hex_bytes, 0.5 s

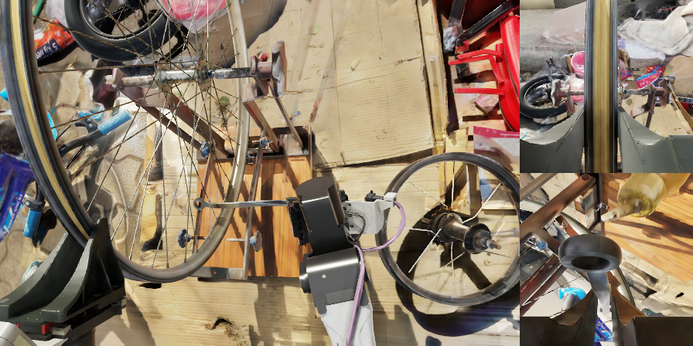R -153 745 111, -30 80 52, 1 55 -84, 12. L -309 377 36, 5 -23 97, 100 3 -4, 28. Camera 958, -28 94 22, 96 28 0

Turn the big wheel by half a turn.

6C283D86967185485EFFF7EE7F38168367E980AB8C
